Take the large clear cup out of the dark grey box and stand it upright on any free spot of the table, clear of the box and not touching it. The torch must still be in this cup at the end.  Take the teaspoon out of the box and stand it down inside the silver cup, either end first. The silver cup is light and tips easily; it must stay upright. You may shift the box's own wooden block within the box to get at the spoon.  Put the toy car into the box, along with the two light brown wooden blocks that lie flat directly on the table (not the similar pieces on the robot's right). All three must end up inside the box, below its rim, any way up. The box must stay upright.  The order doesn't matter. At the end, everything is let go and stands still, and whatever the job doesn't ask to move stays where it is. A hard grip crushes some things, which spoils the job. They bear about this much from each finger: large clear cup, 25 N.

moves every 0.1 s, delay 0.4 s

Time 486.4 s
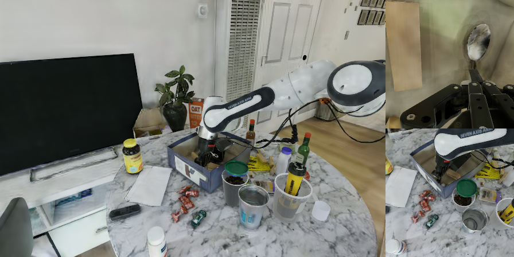C527 R504648423480595474453468418000e604539370

R500505496
R499505495
R497505493496504501500
R494505491493508503500
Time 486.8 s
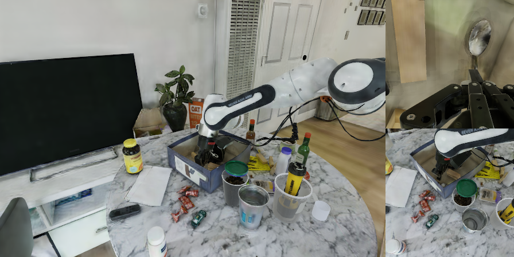C527 R505647423480595475453468418000e604539370

R492505488490511504500
R490505487489513506500
R488505486487514506500
R487504486487515507500
R485507486488513506500
R484510485490510506500
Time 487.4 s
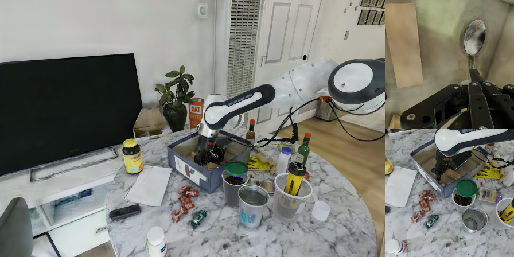C527 R503647422476592471446462425000e605539371

R486509488493507504500
R488508491496505504500
R490505495497503503500
R491503496498503503500
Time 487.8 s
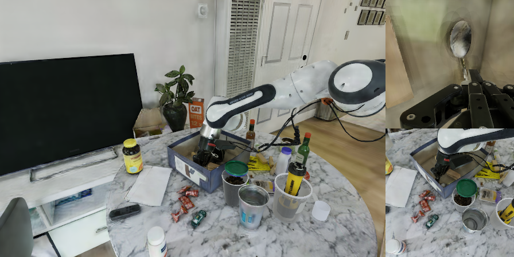C527 R502647419470589465440454434000e606540372

R492503497498502503500
R492503497498502503500
R494503497498502503500
R495503499
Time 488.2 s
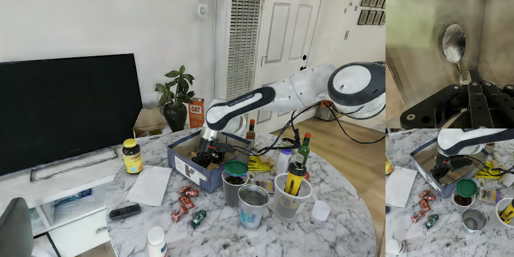C527 R501649418469588464439452437000e606542372

R498502501
hold
hold
hold
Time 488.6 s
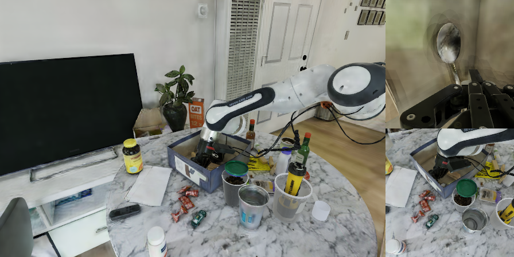C527 R499649417466586463439450439000e606542372

hold
hold
hold
hold
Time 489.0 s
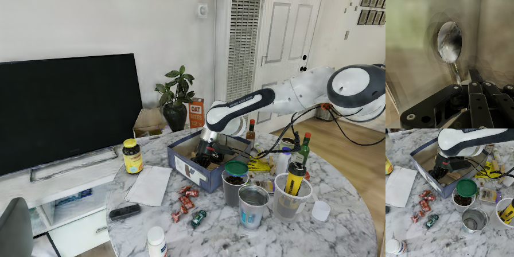C527 R499649417465586463438449440000e606543372

R500503499501498500500
R499505500502498499500
R499506500
R499506501
R501505504502500498500
R502504507503502496500
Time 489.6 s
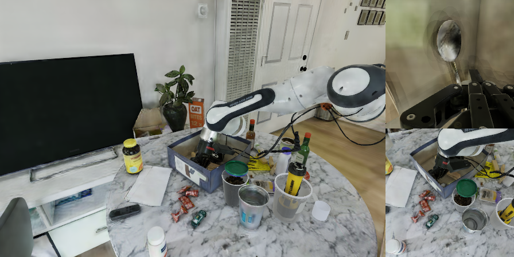C527 R499649417465586463439449439000e606543372

R504504509504504495500
R505503510504505494500
R505503510505506493500
R506502510505507492500
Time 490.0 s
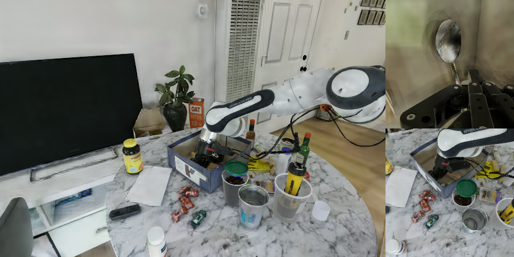C527 R498650417465586463440449439000e606544371

R507501510505507491500
R509500510506507490500
R510500510506507490500
R511500510506507490500
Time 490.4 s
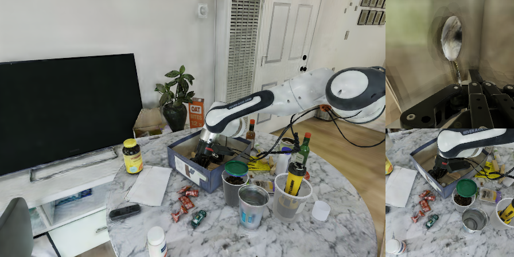C527 R498651419465587466436451441000e605544371

R511500509506507490500
R512500508506507490500
R513500507506507490500
R513500506505507490500
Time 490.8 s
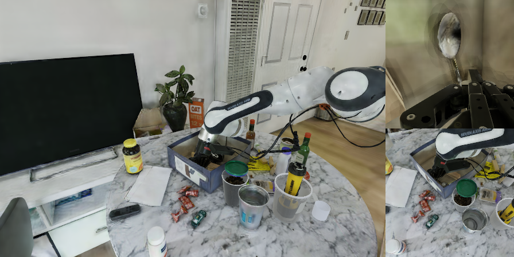C527 R498651421467590470430456444000e604543370

R514500506505507490500
R515500506505508490500
R515500506505508490500
R515500505505508490500
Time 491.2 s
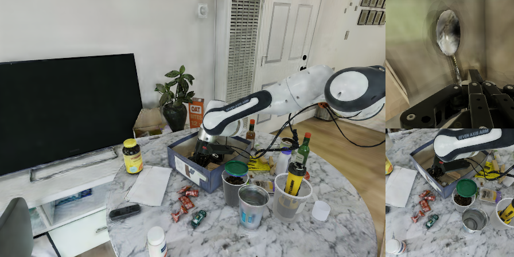C527 R498651423470592475425461447000e602542369

R516501505505508490500
R516501505505508490500
R516500505505508490500
R516500506505507490500
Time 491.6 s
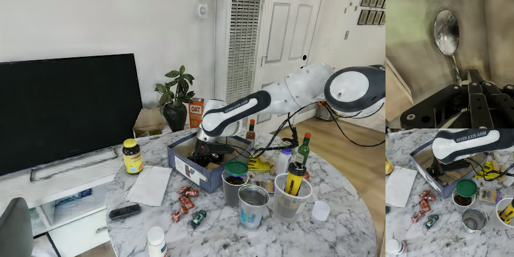C527 R499651424474594479419467452000e601541368

R516500505504506491500
R515500504503504493500
R514500503503503494500
R514500503503502494500
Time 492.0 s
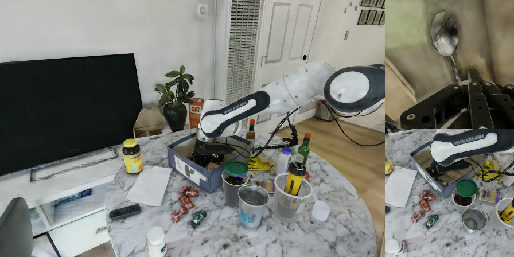C527 R500651425477596482415471456000e600540367

R514500502503501494500
R513500502502501495500
R511500501502501496500
R508500500501501497500
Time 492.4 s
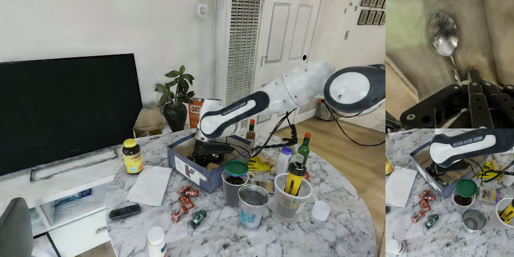C527 R500651425478596484413473458000e599539366

R505500499
R502500498
R499500498
R498500499
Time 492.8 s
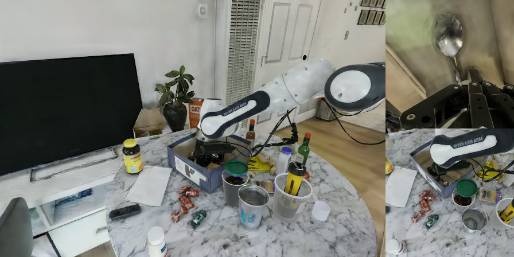C527 R503651426482597486412478459000e599538366

R497500500
R497500500
R497500500
R497500500
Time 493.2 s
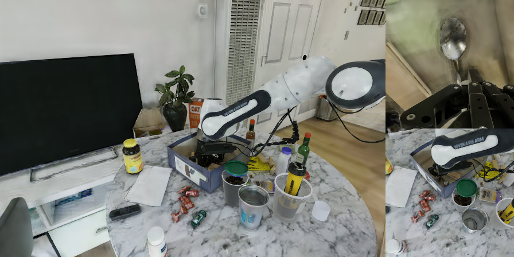C527 R504651426483598486411479459000e600536366

R497500500
R497500500
R498500500
R498500501
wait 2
R498488502501497501500
R498475502501493501500
R499468507506476503522
R502465511510460504522
R507466514513446504519
R510469514515439503510
R511476512515434501500
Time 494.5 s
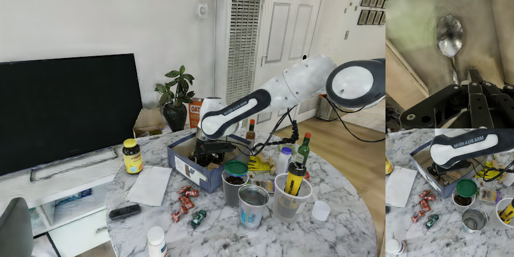C527 R502646427482598489417478448008e600534366

R509482509516432500500
R506490505515431499500
R504496504515431499500
R502500503515431498500
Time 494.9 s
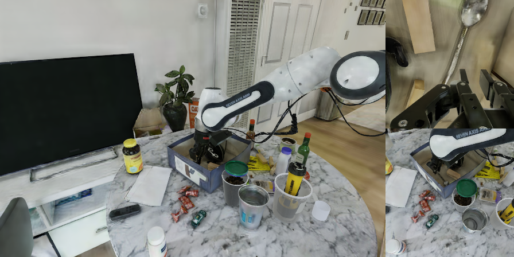C527 R501638433482598495461488409023e601531367

R501502505515431497500
R500505506515431496500
R498505507515431496500
R497506508515431495500
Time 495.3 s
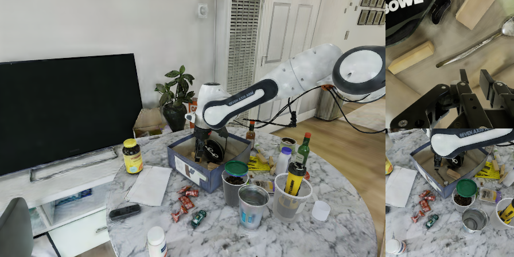C527 R501636435484599501528506404023e602531368

R495505510515431495500
R495507510515431494500
R495509510515431493500
R496511508513436493500
